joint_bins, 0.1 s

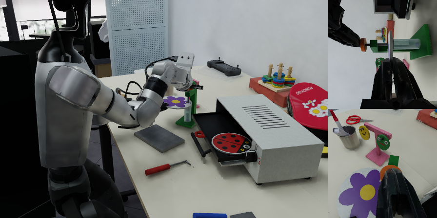R joints -63 8 13 9 -2 65 26, 388 114 150, 53 71 -45, 80 -60 0, 0. L joints 6 13 -34 -23 91 36 -9, 303 110 84, 100 -1 -6, -6 1 -100, 4. Camera -17 -776 510, 30 85 -42, 94 -33 0

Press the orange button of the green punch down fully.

128 129 128 127 128 128 127 0 128 128 128 128 128 128 128 0
